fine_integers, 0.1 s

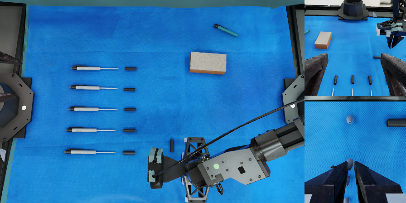R -174 -85 34, 1 6 -100, 100 -1 1, 7. L -5 286 289, -2 -100 -6, -100 1 4, 63. Camera -167 20 769, 24 -1 -97, 0 -100 1
-17385,-8457,3448,-22092,-21804,-761,723,-508,28621,28944,12593,-12328,11413,6340

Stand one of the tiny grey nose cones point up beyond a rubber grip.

-17495,-8334,3895,-21962,-21746,-790,0,-507,28622,28945,12587,-12347,11426,6340
